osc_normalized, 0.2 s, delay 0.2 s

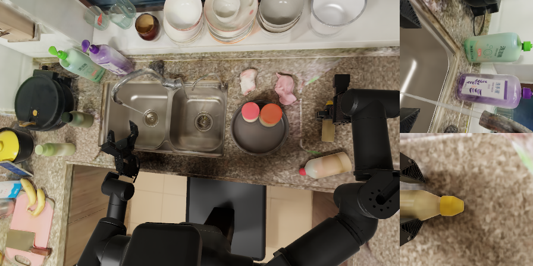R 461 -477 20, -1 -6 -100, -1 -100 6, 51. L 391 449 98, 84 42 -34, 45 -89 0, 108. Camera 319 -170 1019, 5 24 -97, 7 -97 -23

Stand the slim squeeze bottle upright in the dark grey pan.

[-0.008, 0.002, -0.011, 0.005, 0.006, -0.001, 1.00, -0.005, 0.064, 0.001, 0.003, 0.001, 0.034, -0.99]
